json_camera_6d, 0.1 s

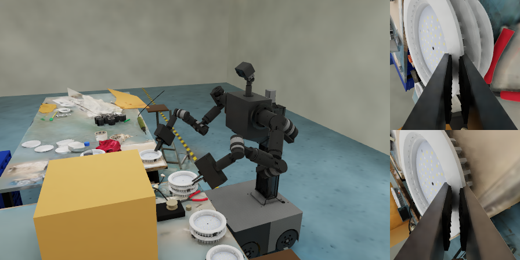R -253 133 1960, -41 85 -32, 44 50 75, 5. L 2 256 1485, -63 50 60, 56 82 -9, 5. Base. Head 0 34. Camera 828, 0 -94 -34
{"right": {"position": [-0.253, 0.133, 1.960], "rotation": [-0.795, -0.165, 0.583, 0.443, 0.497, 0.746], "gripper": 0.005}, "left": {"position": [0.002, 0.256, 1.485], "rotation": [0.536, -0.283, 0.795, 0.564, 0.821, -0.089], "gripper": 0.005}, "base": [0.000, 0.000, 0.000], "head": [0.000, 0.593]}

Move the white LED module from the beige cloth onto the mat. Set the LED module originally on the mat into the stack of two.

{"right": {"position": [-0.252, 0.133, 1.958], "rotation": [-0.795, -0.162, 0.585, 0.445, 0.499, 0.743], "gripper": 0.000}, "left": {"position": [0.002, 0.259, 1.486], "rotation": [0.535, -0.283, 0.796, 0.563, 0.822, -0.086], "gripper": 0.000}, "base": [0.000, 0.000, 0.000], "head": [0.000, 0.592]}
